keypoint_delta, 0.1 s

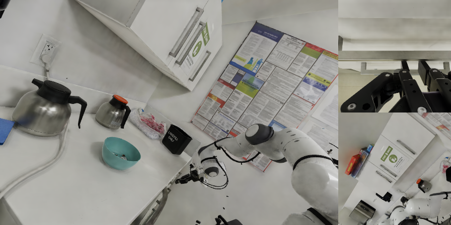R 393 514 1075, -52 83 19, 36 1 93, 21. Camera 384, 8 12 99, 84 -53 0

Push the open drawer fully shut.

R487507515496498502501498509
